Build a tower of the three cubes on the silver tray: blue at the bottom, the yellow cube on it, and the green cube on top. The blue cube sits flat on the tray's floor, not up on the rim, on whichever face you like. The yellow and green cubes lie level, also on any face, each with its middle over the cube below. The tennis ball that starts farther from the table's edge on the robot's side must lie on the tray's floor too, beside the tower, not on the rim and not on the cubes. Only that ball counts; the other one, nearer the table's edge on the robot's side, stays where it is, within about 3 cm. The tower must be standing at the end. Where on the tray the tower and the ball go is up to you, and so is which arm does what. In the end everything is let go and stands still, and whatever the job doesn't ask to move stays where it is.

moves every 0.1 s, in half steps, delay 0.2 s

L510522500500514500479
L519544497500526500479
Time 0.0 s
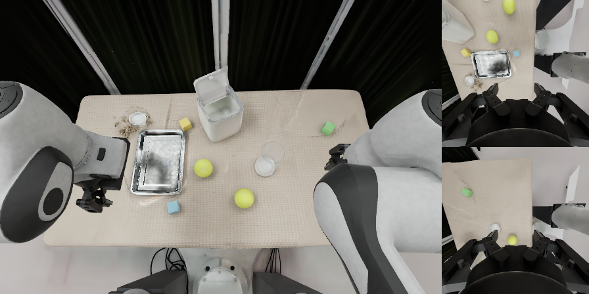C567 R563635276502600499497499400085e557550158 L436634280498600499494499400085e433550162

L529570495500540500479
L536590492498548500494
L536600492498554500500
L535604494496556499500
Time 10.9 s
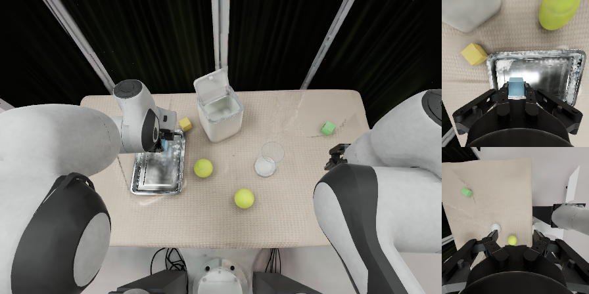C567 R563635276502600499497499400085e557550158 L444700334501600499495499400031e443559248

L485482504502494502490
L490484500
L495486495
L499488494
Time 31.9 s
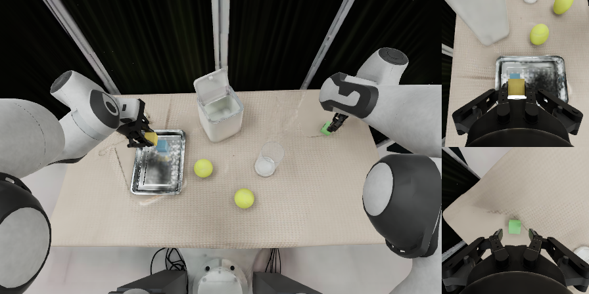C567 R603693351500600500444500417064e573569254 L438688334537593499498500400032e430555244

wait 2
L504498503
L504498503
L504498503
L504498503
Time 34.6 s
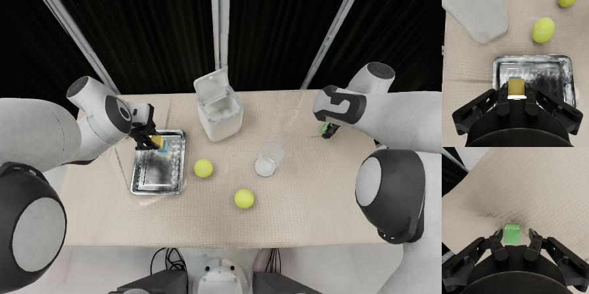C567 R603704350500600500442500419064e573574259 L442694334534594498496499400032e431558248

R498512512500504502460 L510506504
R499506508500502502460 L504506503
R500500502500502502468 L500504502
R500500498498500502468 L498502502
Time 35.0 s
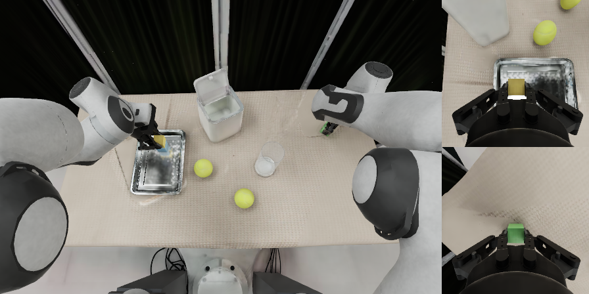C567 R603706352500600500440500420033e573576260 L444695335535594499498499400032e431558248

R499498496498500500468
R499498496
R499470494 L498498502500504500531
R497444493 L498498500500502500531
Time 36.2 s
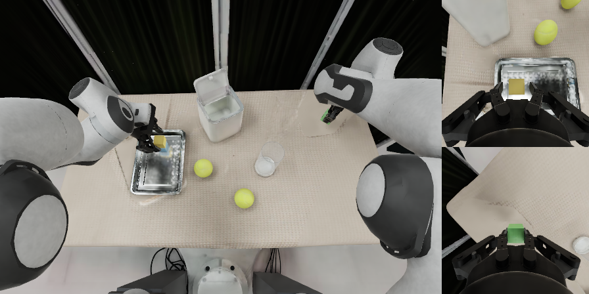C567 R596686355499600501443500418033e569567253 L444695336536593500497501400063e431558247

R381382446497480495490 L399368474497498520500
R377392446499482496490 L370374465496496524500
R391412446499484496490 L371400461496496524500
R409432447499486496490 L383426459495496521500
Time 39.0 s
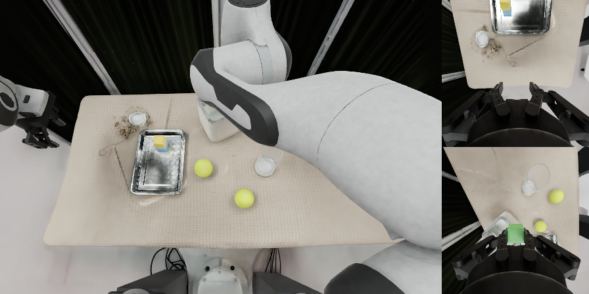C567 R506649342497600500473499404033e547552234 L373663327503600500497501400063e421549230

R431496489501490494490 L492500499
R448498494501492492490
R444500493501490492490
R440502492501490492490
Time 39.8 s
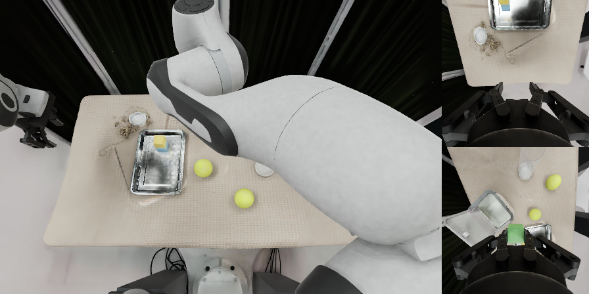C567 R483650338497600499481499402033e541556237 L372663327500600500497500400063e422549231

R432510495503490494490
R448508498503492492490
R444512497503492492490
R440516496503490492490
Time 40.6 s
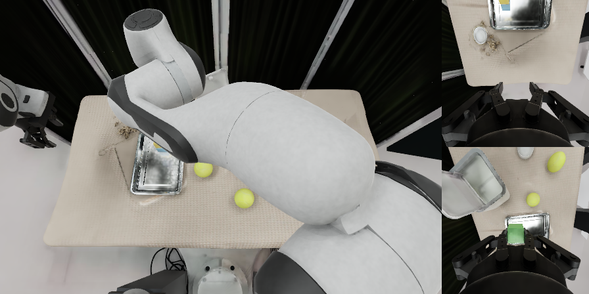C567 R461656335497600499489499401033e533562243 L372663326500600500497500400063e422549231

R439538500503490494490
R453528503503492494490
R455540503503492494490
R461546506505492495490
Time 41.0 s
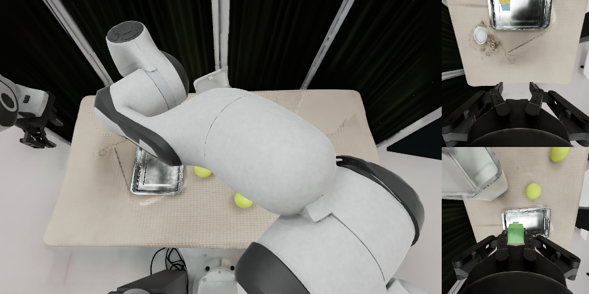C567 R452662334498600498492498400033e528567246 L372663326500600500497500400063e422549231

R465550506505490495490
R466546509505492497490
R476540510507494497490
R484532514506496499490
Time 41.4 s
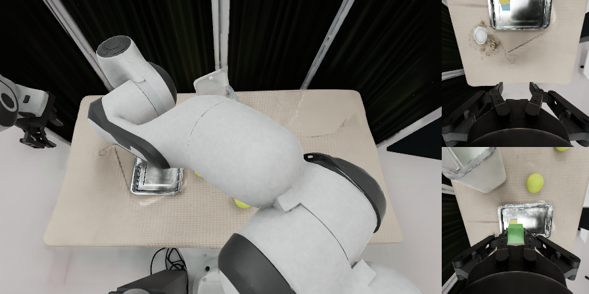C567 R446670332499600497496497400033e524573249 L372663326500600500497500400063e422549231

R494524513508496499490
R498518514509496497490
R500512512509498497490
R498508510507498497490
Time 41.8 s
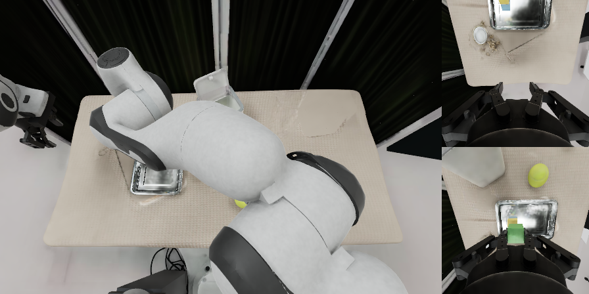C567 R443677333499600497497497400033e521577251 L372663326500600500497500400063e422549231

R498508510507498497490
R498508510507498497490
R500508512509498497490
R500502512509496497490
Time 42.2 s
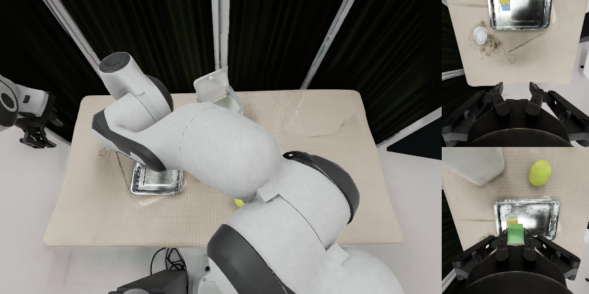C567 R443680332499600496496496400033e521578251 L372663326500600500497500400063e422549231

R502498512509496497490
R504492513509496497490
R504490513508498499490
R504490511508498499490
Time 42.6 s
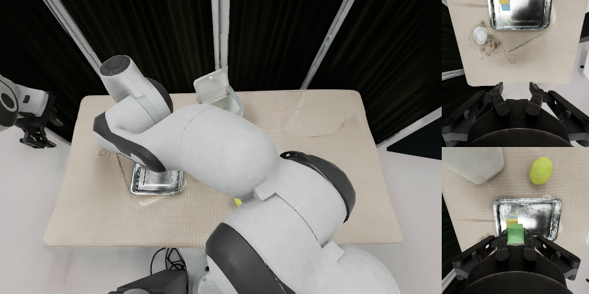C567 R442681332500600497496497400033e520579252 L372663326500600500497500400063e422549231

R504490511507498497490
R507490507505498497490
R506492503
R504492501
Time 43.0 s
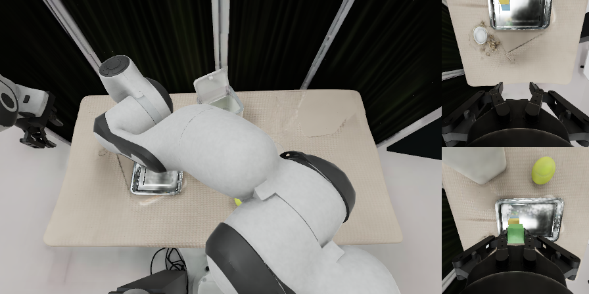C567 R442681334500600499497499400033e520579252 L372663326500600500497500400063e422549231

R502494498
R503494496
R503496496
R503496496
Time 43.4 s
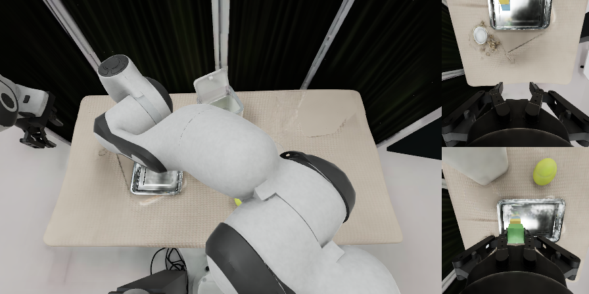C567 R442680334500600500497500400033e520579252 L372663326500600500497500400063e422549231

R503496494
R503498494
R503498494
R503500494
R503500494
R503500494
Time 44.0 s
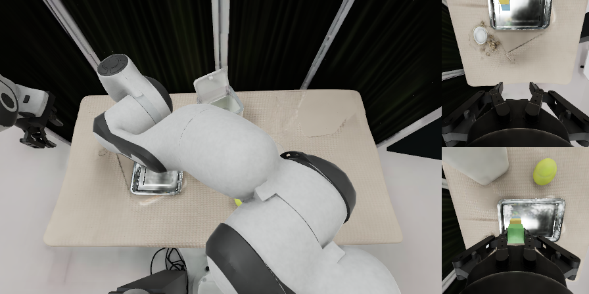C567 R442680334500600500497500400033e520579252 L372663326500600500497500400063e422549231

R503500496
R503500496
hold
hold
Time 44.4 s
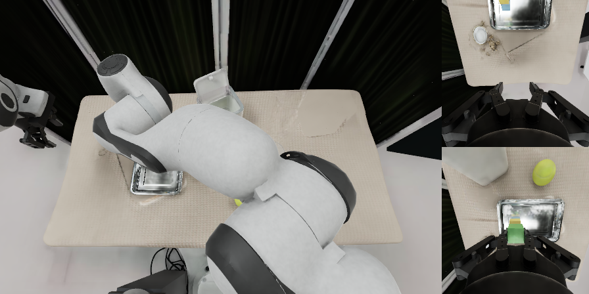C567 R443680334501600500497500400033e520579252 L372663326500600500497500400063e422549231

hold
hold
hold
R499514504
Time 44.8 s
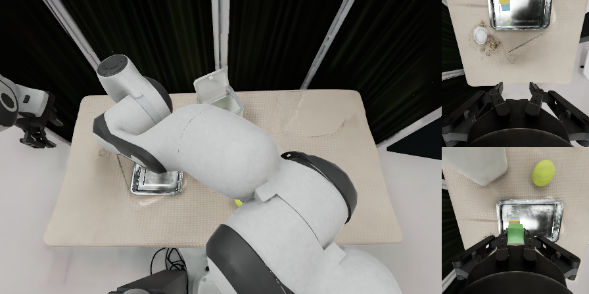C567 R443680333501600499498499400033e520578251 L372663326500600500497500400063e422549231

R499526504502498502490
R497534506
R496538512
R494534515
R493530517
R493526519
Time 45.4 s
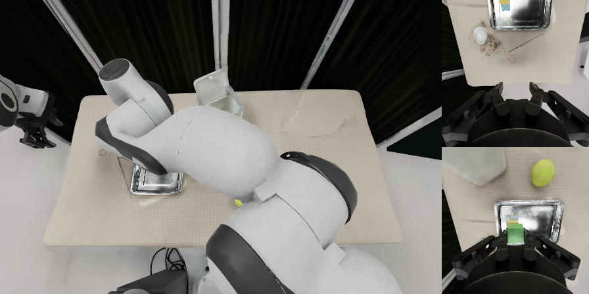C567 R443683332501600499498499400033e520579251 L372663326500600500497500400063e422549231

R493522519
R493520519
R493520519
R491520519
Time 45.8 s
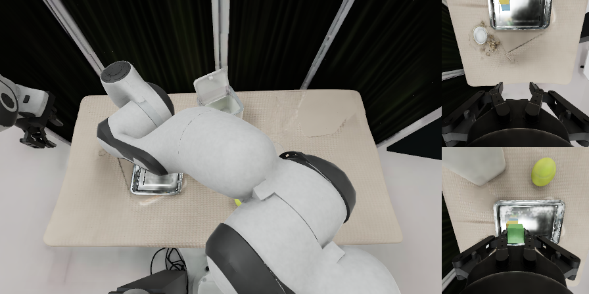C567 R444684332501600499498499400033e520579252 L372663326500600500497500400063e422549231

R493518517
R494514513
R494508511
R492504511
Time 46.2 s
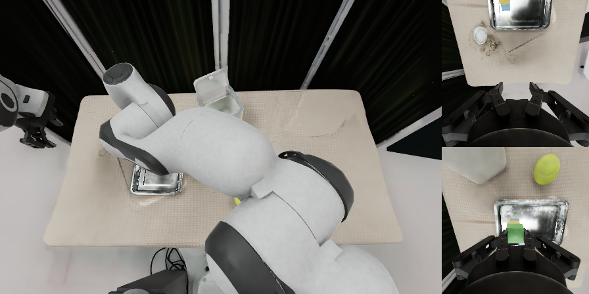C567 R443686333501600500498500400033e520580252 L372663326500600500497500400063e422549231

R494502509
R495502507
R495504505
R498504502500496500532
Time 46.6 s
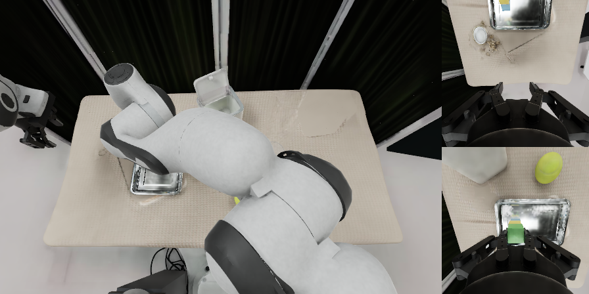C567 R443686334500600500498500400033e520581253 L372663326500600500497500400063e422549231

R498502500498496500532
R500500498498498500532
R500496498498500500523
R501468496498500500511
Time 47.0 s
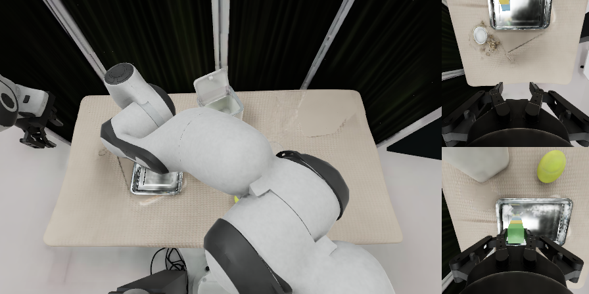C567 R442687335500600501499501400053e519582253 L372663326500600500497500400063e422549231

R501442494
R532420475
R564404454
R590422433
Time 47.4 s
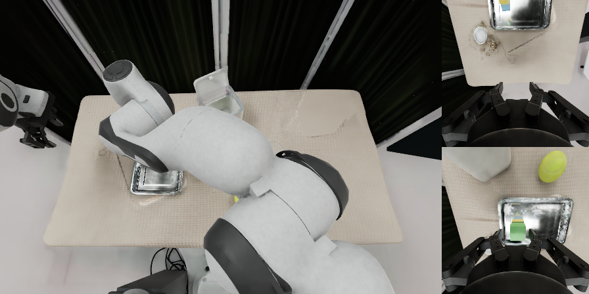C567 R442683337499600502499502400064e521579252 L372663326500600500497500400063e422549231

R608446418
R614472407494502499500
R588488419
R584502418495502503521
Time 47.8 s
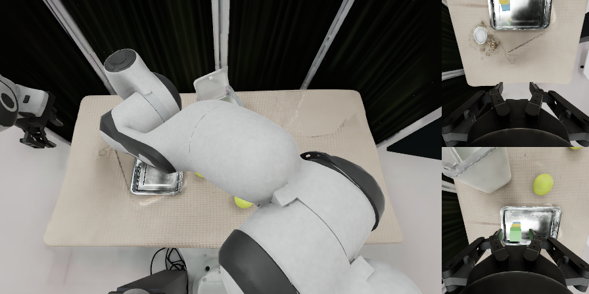C567 R453674332501600502500502400064e526570248 L372663326500600500497500400063e422549231

R582508420495502503521
R588510417497502504520
R576504429497502504507
R578508430
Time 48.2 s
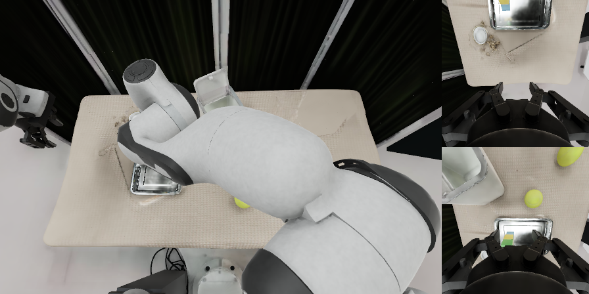C567 R463676325502600501500501400085e532563242 L372663326500600500497500400063e422549231

R578510430497502504500
R576514431497504504500
R574514433497504504500
R562516441497504504500
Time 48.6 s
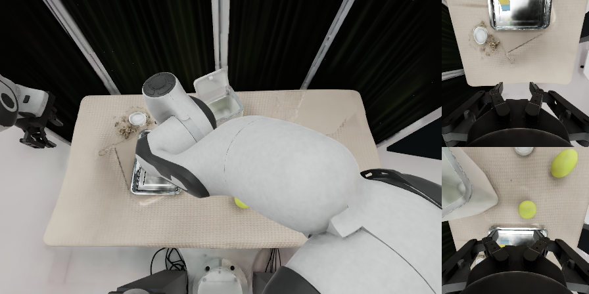C567 R473679319502600501500501400085e535558238 L372663326500600500497500400063e422549231

R549516449
R539514458
R532510463
R530508466
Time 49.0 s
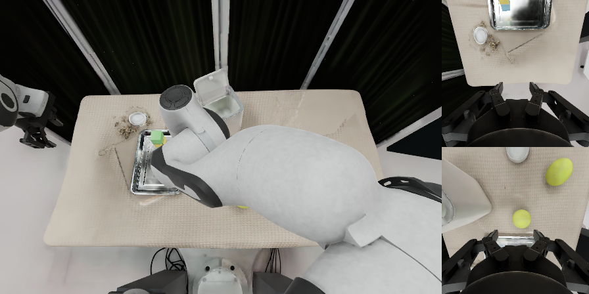C567 R479684315502600501500501400085e538556236 L372663326500600500497500400063e422549231

R527504470
R529504470
R529504472
R529502472
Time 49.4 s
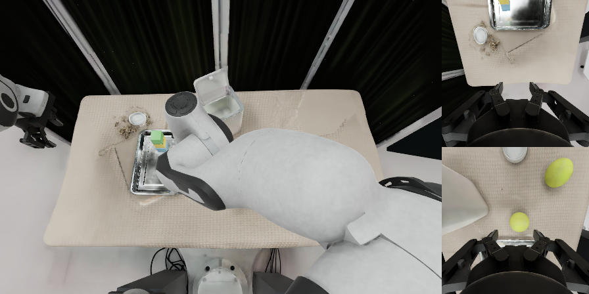C567 R481686313502600500500500400085e538556237 L372663326500600500497500400063e422549231

R524498476
R522494477
R518492479
R518490479
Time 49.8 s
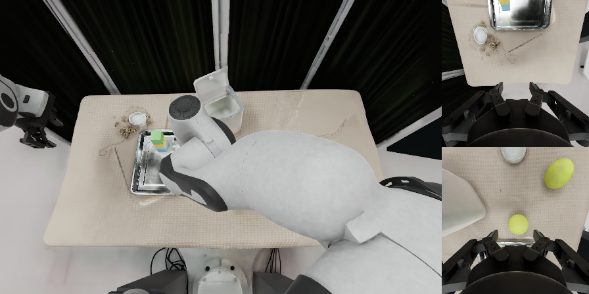C567 R482688313501600500500500400085e538556236 L372663326500600500497500400063e422549231

R518490479
R518490479
R517490480
R515492484
R508494489
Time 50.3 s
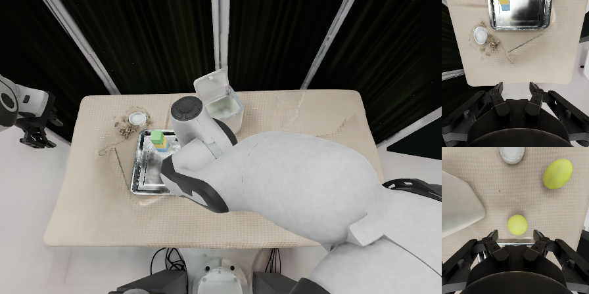C567 R483687311501600500499500400085e539555235 L372663326500600500497500400063e422549231

R503498496
hold
R495504503
R495506503
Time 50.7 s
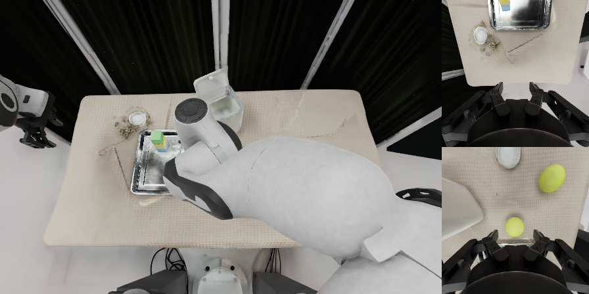C567 R485686309500600500498500400085e540554233 L372663326500600500497500400063e422549231

R495506503
R495506503
R495506503
R495506503
R495506503
R495506503
R495504503
R495504503
R495502503
R495500503
R497500504
